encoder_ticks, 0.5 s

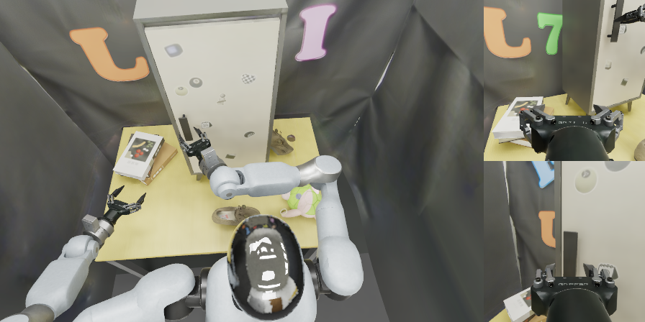R joints 14 83 -47 108 95 -19 74, 547 207 519, 88 45 -17, 46 -89 1, 59. L joints 18 30 60 -111 -87 -24 27, 421 451 331, 88 -39 -27, -40 -92 0, 101. Camera -96 38 1315, 53 -3 -85, -8 -100 -2
2212,2989,1517,3282,3133,1833,2885,59,2247,2384,2726,787,1053,1775,2356,101

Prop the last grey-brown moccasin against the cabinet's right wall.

2220,2984,1514,3347,3161,1847,2944,60,2247,2384,2726,787,1053,1775,2356,102
